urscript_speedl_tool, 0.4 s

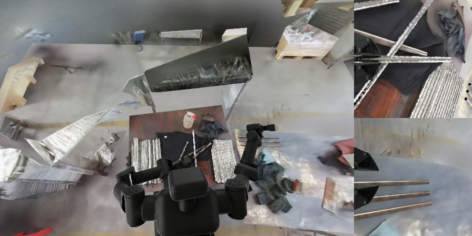R 711 1255 418, 61 79 7, -3 11 -99, 26. L 121 1308 232, 58 68 45, 62 0 -79, 14. Camera 1336, 0 91 42, 100 0 0

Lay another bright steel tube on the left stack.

speedl(in_tool([0.000, 0.000, 0.000, 0.00, 0.00, 0.00]), a=5) # right
rq_move(191) # right
speedl(in_tool([0.056, 0.004, -0.056, -0.01, -0.22, 0.00]), a=5) # left
rq_move(255) # left
